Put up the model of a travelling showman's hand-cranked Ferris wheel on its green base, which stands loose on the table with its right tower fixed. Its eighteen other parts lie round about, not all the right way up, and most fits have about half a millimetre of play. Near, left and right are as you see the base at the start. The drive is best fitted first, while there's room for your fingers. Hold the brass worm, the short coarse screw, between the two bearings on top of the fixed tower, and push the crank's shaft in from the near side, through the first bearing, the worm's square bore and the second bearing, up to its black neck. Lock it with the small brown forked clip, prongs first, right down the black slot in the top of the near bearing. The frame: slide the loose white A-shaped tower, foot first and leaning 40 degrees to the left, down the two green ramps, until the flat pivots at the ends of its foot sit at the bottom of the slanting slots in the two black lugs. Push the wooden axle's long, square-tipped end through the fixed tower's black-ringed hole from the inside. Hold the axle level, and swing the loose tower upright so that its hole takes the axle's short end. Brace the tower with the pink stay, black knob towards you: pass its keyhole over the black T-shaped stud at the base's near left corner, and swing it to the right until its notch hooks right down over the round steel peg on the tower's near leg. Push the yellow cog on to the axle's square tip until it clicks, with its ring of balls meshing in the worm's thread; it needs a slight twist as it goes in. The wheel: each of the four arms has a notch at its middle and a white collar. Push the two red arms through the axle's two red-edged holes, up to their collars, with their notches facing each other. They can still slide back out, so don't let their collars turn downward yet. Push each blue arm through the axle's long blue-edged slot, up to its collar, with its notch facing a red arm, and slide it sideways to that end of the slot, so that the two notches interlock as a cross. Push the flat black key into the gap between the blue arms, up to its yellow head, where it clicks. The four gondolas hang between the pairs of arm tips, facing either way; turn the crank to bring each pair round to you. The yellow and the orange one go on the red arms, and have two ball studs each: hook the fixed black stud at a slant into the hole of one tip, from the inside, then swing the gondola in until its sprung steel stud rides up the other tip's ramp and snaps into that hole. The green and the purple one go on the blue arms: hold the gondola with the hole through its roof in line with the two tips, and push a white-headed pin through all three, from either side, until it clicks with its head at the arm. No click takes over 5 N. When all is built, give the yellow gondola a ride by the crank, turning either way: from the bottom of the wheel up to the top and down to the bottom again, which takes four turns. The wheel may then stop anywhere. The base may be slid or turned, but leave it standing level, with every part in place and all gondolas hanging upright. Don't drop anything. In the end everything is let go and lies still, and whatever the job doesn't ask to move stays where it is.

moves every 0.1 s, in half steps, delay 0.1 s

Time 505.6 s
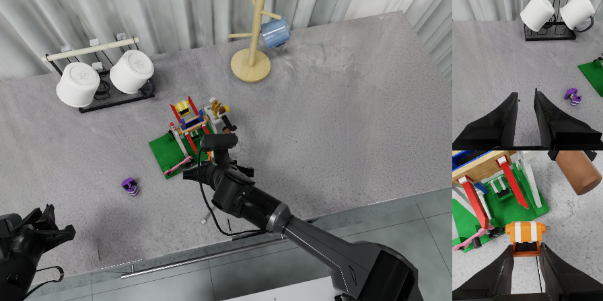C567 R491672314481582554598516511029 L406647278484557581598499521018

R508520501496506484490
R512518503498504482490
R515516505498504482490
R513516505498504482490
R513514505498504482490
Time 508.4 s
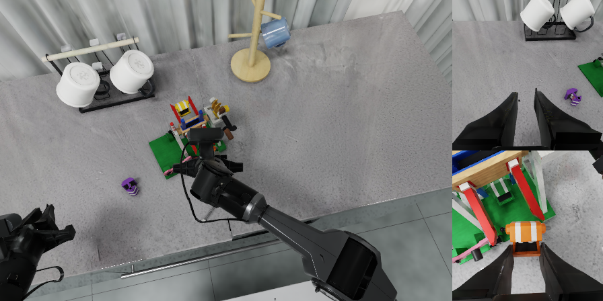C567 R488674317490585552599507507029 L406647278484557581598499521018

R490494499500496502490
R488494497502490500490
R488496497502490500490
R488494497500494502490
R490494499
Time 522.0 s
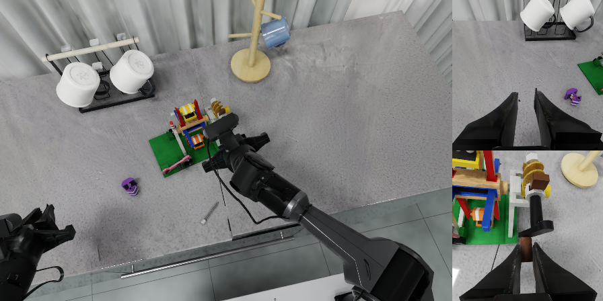C567 R501664326483575564589483543013 L406647278484557581598499521018

hold
R502498500500500498515
R502500500500500498515
R502500500500500498511
R504504500
R506504499
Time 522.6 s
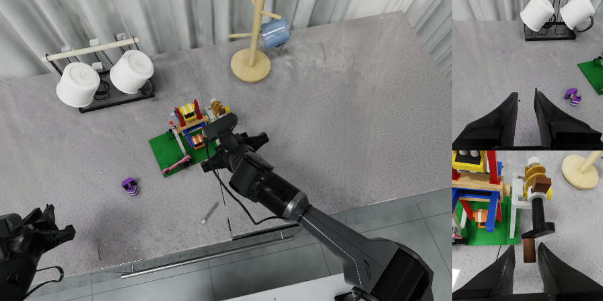C567 R501663326482575564588484544026 L406647278484557581598499521018

R506504499
R510484483
R515466466
R493452450500498504500
R472450440501496506500
R446466441501496508500
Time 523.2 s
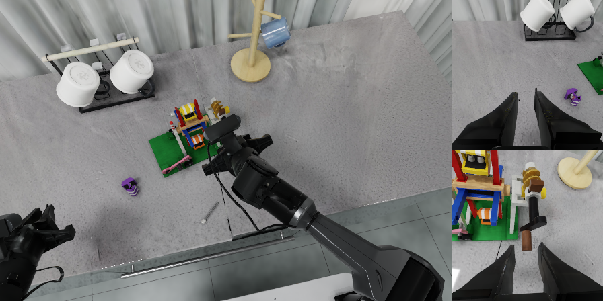C567 R501658321482574565588483544026 L406647278484557581598499521018

R432476446501496510500
R427484453501496512500
R449494471503498506500
R448508477502498504500
R439514476502498504500
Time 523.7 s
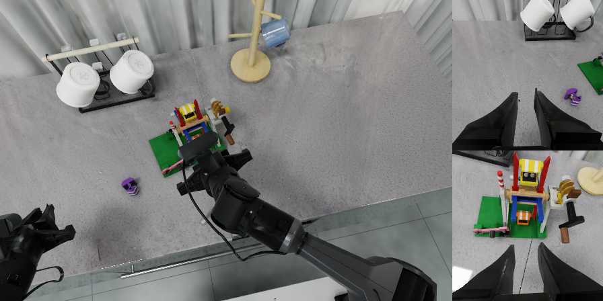C567 R488652311474572564587489547026 L406647278484557581598499521018

R427514469503496508500
R446512477503498506500
R444518479503498506500
R436522482505496508500
R426526479505496508500
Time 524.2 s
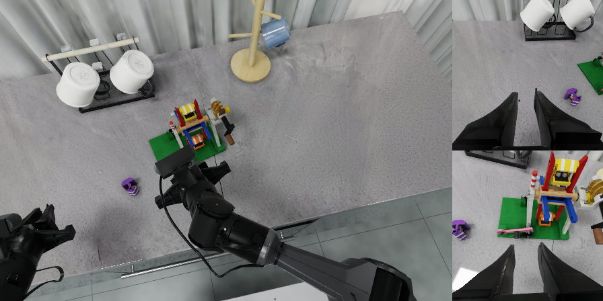C567 R476655305470570564587493549026 L406647278484557581598499521018

R442520486505496508500
R440522486505496508500
R435528488507494509500
R424532487507494509500
R443524489505496508500
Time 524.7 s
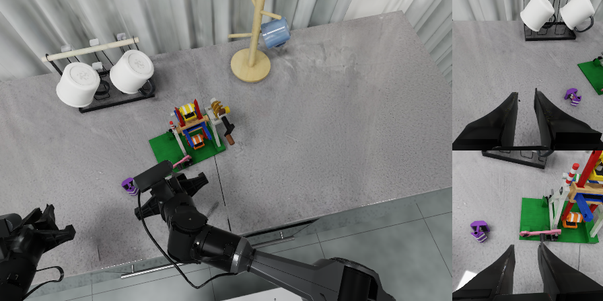C567 R463662301465568564586495552026 L406647278484557581598499521018

R445526491505496508500
R441528494505496510500
R435532494507494511500
R449524495507496509500
R455518496505496508500
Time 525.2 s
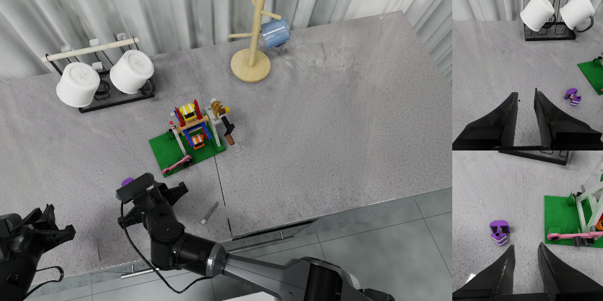C567 R451671298460566564584498554026 L406647278484557581598499521018

R462510498505498508500
R466506499505498508500
R470504499505498506500
R476500500505498506500
R480494500505498506500
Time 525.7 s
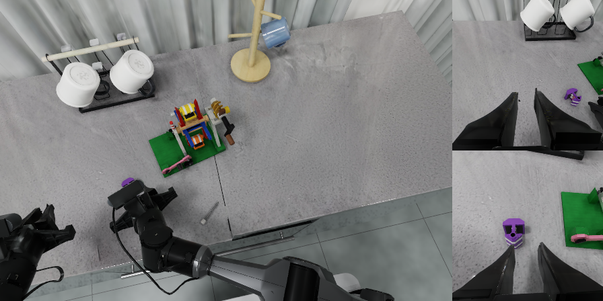C567 R444678297458565564583499555026 L406647278484557581598499521018

R482490500505498506500
R484488502505498506500
R484488502505498506500
R484490502505498506500
R488486501505500506500
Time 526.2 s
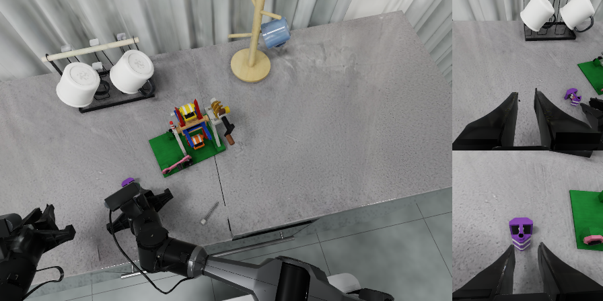C567 R441681297457564564583500556026 L406647278484557581598499521018

R492480501505500506500
R496476500505500506500
R498474502505500506500
R498476502504500504500
R498476502
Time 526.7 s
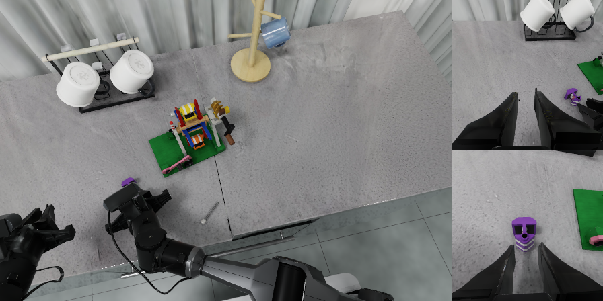C567 R440682297456563564583500556026 L406647278484557581598499521018

R498478500
R500482500
R502486502
R502490502
R502492502
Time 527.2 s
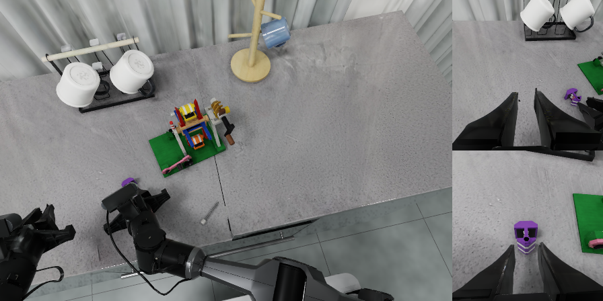C567 R439680297455562564582500557026 L406647278484557581598499521018

R502496502
hold
hold
hold
hold
R497512506500500500514
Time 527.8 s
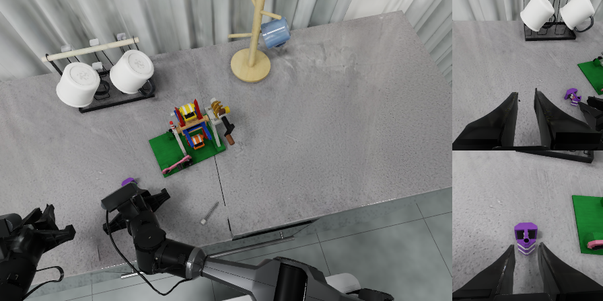C567 R439679297455562565583501556026 L406647278484557581598499521018

R493522511500500500514
R493520511500500500507
R491528515
R489534515
R489534515
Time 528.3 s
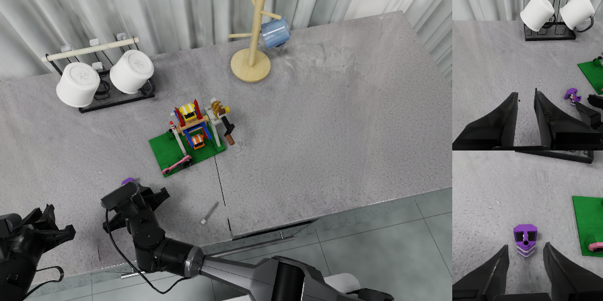C567 R439680298456561565583500556040 L406647278484557581598499521018

R491528511
R491524511
R491524511
R489526511
R489528511
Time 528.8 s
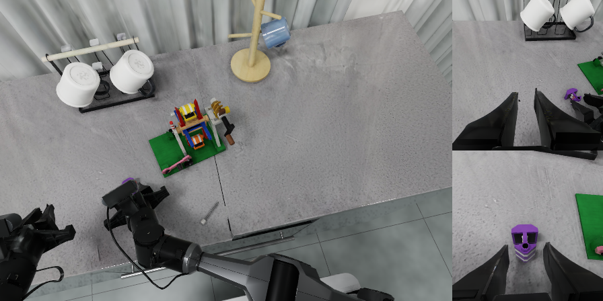C567 R438684300456562565583500556040 L406647278484557581598499521018

R491524509
R493516507
R495512507
R496510504
R496512504
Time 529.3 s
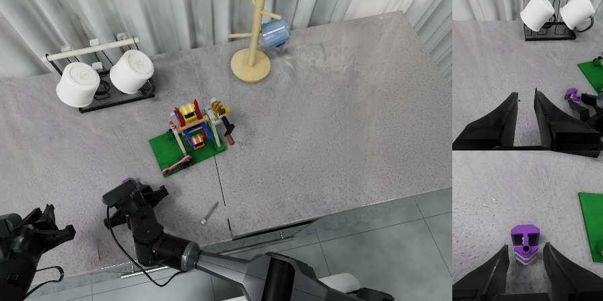C567 R437685301456562565583500556040 L406647278484557581598499521018

R496512502
R498512502
R498508502
R500504500
hold
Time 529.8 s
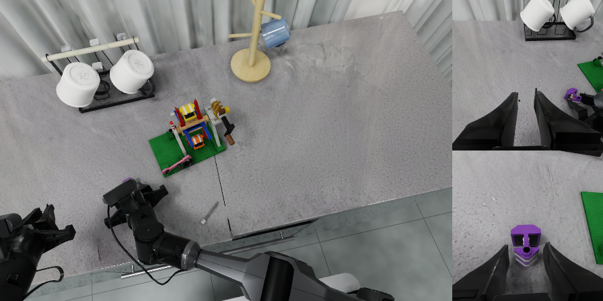C567 R436687301455562565582501557040 L406647278484557581598499521018

hold
hold
R502504500
R502506500
R500504500
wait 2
